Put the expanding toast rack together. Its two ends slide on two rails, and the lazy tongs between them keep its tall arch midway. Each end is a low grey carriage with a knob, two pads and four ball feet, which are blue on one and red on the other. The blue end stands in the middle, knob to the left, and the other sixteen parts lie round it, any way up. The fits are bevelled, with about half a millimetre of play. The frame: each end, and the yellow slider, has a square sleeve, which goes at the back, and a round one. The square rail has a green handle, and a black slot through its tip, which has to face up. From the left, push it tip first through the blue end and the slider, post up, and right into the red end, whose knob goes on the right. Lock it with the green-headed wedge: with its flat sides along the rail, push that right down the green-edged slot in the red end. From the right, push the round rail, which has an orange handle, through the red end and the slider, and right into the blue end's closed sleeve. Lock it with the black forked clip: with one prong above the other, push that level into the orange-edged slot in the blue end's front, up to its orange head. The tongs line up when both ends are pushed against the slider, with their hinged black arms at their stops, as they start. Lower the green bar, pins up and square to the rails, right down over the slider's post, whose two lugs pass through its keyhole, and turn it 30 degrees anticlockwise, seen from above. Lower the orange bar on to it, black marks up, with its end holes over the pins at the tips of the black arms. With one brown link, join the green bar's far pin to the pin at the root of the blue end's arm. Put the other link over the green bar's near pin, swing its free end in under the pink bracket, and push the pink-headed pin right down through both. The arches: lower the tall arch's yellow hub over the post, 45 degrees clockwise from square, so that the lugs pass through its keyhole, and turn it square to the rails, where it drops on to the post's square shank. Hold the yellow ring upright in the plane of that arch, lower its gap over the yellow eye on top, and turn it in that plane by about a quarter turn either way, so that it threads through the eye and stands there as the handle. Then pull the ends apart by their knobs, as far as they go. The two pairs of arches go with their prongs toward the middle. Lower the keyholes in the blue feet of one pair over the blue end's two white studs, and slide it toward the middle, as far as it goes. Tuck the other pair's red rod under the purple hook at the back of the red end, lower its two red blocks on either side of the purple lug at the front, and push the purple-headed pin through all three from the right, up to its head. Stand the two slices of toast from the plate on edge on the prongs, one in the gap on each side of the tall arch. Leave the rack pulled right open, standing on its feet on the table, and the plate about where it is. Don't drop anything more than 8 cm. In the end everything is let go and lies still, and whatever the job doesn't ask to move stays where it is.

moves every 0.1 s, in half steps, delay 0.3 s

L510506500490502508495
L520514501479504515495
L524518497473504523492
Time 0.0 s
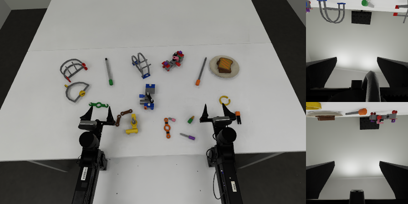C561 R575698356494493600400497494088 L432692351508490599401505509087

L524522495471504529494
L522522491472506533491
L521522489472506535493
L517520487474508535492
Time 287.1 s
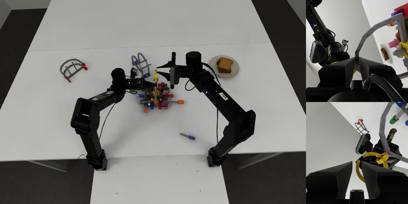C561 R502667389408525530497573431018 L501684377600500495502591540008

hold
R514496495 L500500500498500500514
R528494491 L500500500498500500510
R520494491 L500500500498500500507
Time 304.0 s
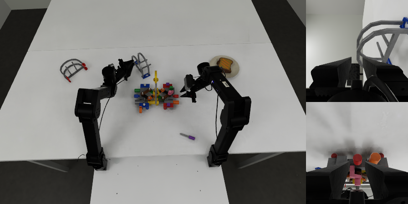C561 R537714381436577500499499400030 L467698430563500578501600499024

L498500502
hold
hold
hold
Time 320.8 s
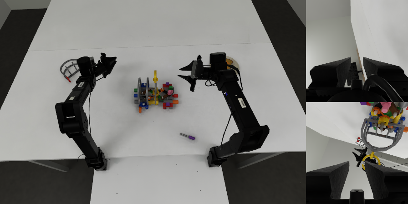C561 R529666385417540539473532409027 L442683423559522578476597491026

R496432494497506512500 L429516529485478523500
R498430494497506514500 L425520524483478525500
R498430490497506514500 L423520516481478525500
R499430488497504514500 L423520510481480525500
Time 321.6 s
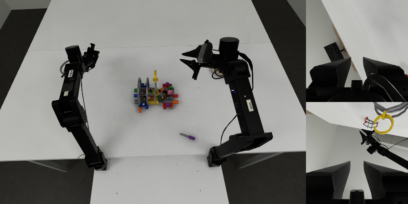C561 R529635382414525544463527411022 L412684433522550584452580465024

R500504502 L425522476473486527500
R500504504 L427520470473486527500
L430520465471488527500
L430520461469488527500
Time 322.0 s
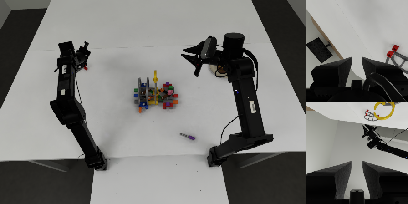C561 R529632381413524544462524411021 L399684431505561579444567451023

L432526459469490525500
L432532459467492524500
L434544465467492522500
L435550469467494520500
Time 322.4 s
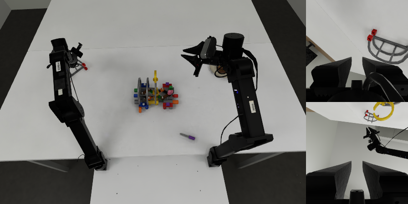C561 R529632381414524544461524411021 L385685424486574566437545436023

L439556475469494519500
L441560479471494517500
L465542486482496509500
L470540491484498507500
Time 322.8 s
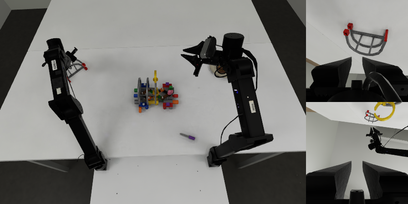C561 R529632381414524545461524411021 L372693419473581551435524428023

L470538495486498509500
L466546490484498509500
L478532491488498503500
L482526493490498504500
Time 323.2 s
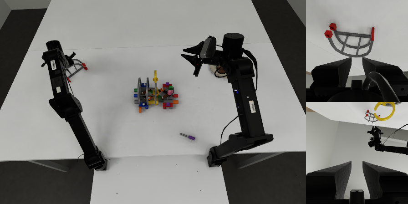C561 R529632381414524545461524411021 L366699418467584544434513426023

L484526493490498504500
L484528493490498504500
L486526491490498502500
L486522491492498502500
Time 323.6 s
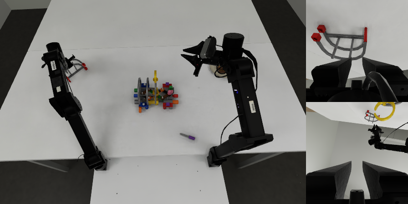C561 R529632381414524545461524411021 L363703418465585540434507425023

L488524491492498502500
L488524493492496502500
L488526495492496502500
L492520496492498500500
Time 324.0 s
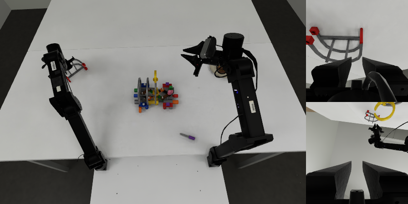C561 R529632381414524545461524411021 L361705417463585537434504425023

L496512494
L498512494
L498512494
L498512496
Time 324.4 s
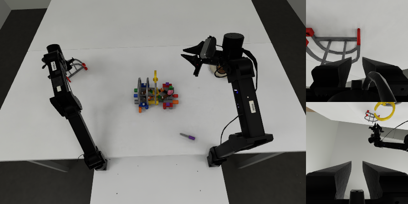C561 R529632381414524545461524411021 L360706417462586535434502425023

L498512496
L500510496
L500504498
hold
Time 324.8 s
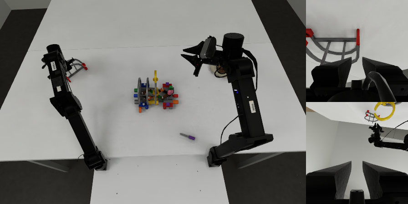C561 R529632381414524545461524411021 L360707417462586534434501425023

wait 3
L494512504
L490524510
L487528511
L490524510
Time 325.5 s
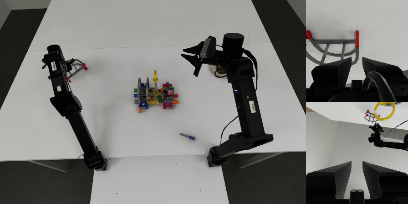C561 R529632381414524545461524411021 L360708416462587533435500424023

L490518510
L492516510
L496510508
L500502506
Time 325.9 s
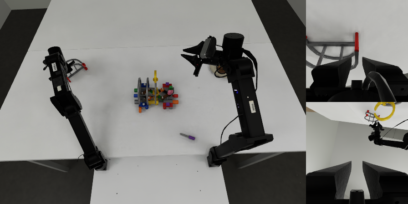C561 R529632381414524545461524411021 L357714418462587532435500424023

L500498504502502500477
L500498502502502500477
L500498502502502500491
L500498502502500500493
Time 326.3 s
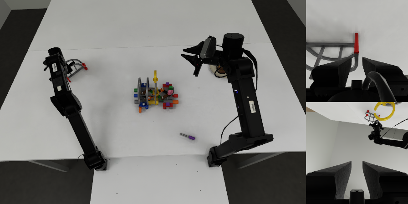C561 R529632381414524545461524411021 L357715418462587532435500424008

L500498502502500500493
L500498502502500500493
L506478490
L511458481
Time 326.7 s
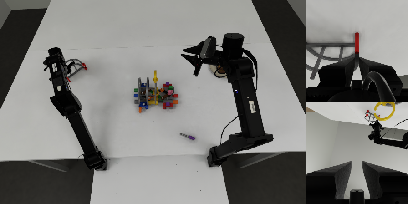C561 R529632381414524545461524411021 L357715419462587533435500424008

L515442475
L515432477
L511456486
L506478496
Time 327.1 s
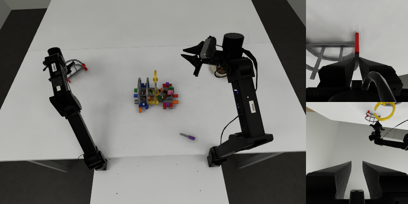C561 R529632381414524545461524411021 L359709415462587532435500424008

L504490502
L504490502
L502490504
L502488504
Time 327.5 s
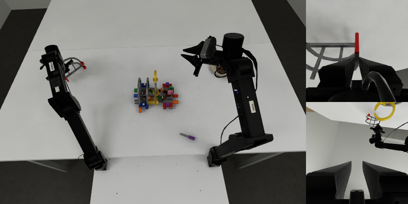C561 R529632381414524545461524411021 L359706413462587532435500424008

L502488504
L502490504
L500494504
hold
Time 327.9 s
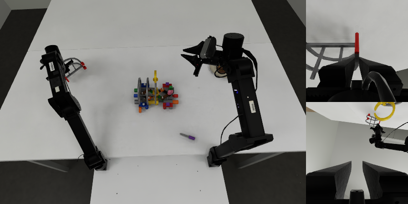C561 R529632381414524545461524411021 L360705413462587533435500424008

hold
hold
hold
L525494511504506494493
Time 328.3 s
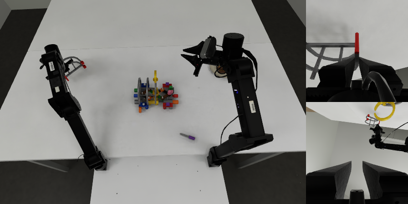C561 R529632381414524545461524411021 L360704413462586533435501424008

L549486524510512490493
L569480531515516489493
L570474533517516487493
L567474529515514487493
L563476525515512487493
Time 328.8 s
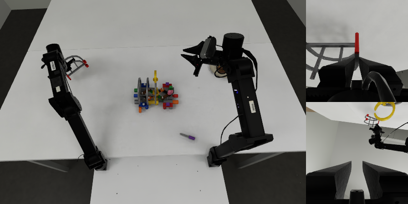C561 R529632381414524545461524411021 L367703417468586539430507429008

L567478521513514487493
L569476521515516485493
L571474519515516485493
L569472519515516485493
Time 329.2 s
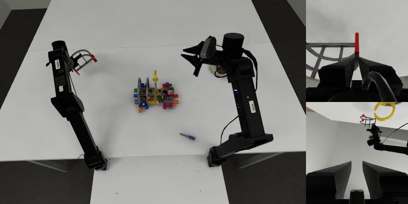C561 R529632381414524545461524411021 L381698422481584550424520438008

L569470517513516485493
L571472513513516485493
L574472510513516485493
L574470510513516485493
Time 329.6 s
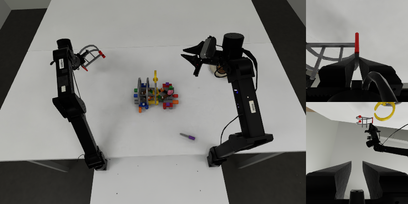C561 R529632381414524545461524411021 L394693425494581558421531448008

L572468507513516485493
L572470505513518485493
L572468501513518485493
L572468499513518483493
